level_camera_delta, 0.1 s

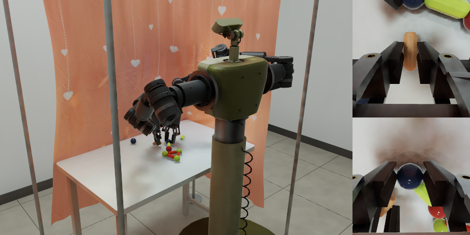R -38 831 1890, -13 99 -11, 83 5 -55, 33. L -108 822 1855, 9 97 24, 37 19 -91, 16. Camera 863, 0 34 94, 100 0 0

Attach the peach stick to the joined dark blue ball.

R498498498500500500492 L514504503500500500485
